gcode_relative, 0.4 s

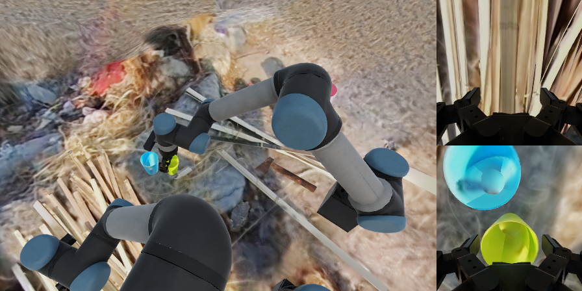R 676 87 171, 15 -3 -99, 34 -94 8, 85. L 561 554 167, -2 0 -100, 1 -100 0, 85. Camera 157 405 1042, 38 -47 -80, -78 -63 0

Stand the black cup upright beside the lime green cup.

T1 G91 G1 X-2.4 Y0.3 Z16.7 A0.0 B0.0 C0.0 S84.7
